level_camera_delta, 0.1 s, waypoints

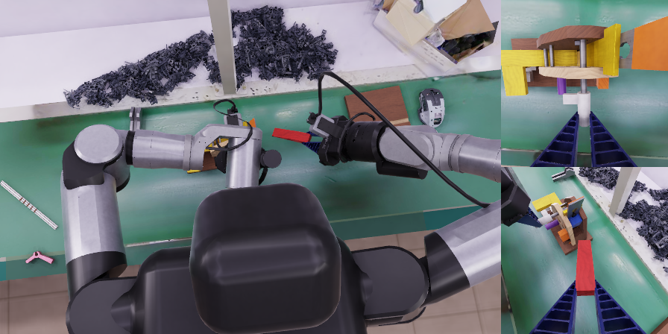R 143 982 271, -66 71 25, 35 0 93, 24. L -26 1030 224, -5 97 24, 98 1 18, 16. Camera 1159, 0 98 20, 100 0 0

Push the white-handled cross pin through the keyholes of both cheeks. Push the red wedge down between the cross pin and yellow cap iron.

R501500500500501500476 L500500504500500500484
